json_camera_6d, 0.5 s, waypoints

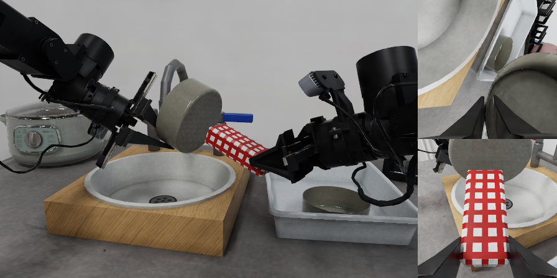R 78 27 490, -77 20 61, 58 -17 80, 42. L -64 6 568, 84 49 25, 47 -87 15, 8. Camera 311, 0 -97 -26
{"right": {"position": [0.078, 0.027, 0.490], "rotation": [-0.263, -0.965, -0.008, 0.583, -0.166, 0.795], "gripper": 0.042}, "left": {"position": [-0.064, 0.006, 0.568], "rotation": [-0.292, 0.006, 0.956, 0.466, -0.873, 0.148], "gripper": 0.008}}

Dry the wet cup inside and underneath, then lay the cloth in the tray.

{"right": {"position": [0.078, 0.025, 0.491], "rotation": [-0.266, -0.964, -0.013, 0.585, -0.172, 0.793], "gripper": 0.000}, "left": {"position": [-0.063, 0.005, 0.567], "rotation": [-0.280, 0.003, 0.960, 0.465, -0.875, 0.138], "gripper": 0.000}}
